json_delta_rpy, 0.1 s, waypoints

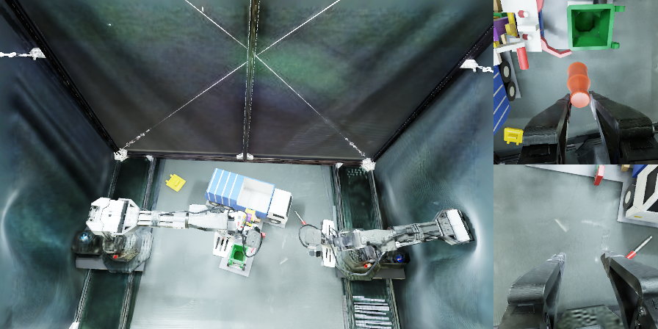R -6 -240 192, 7 50 -86, 100 -8 3, 36. L 6 65 212, -1 -1 -100, -98 21 0, 19. Camera -218 11 1257, 44 -2 -90, 3 -100 3

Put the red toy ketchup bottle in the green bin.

{"right": {"position": {"x": 0.1, "y": -0.5, "z": -0.3}, "rotation": {"roll": 0.0, "pitch": 0.1, "yaw": -0.4}, "grip": 0.55}, "left": {"position": {"x": -18.6, "y": -26.0, "z": 3.4}, "rotation": {"roll": -0.2, "pitch": -0.5, "yaw": -0.6}, "grip": 0.00}}
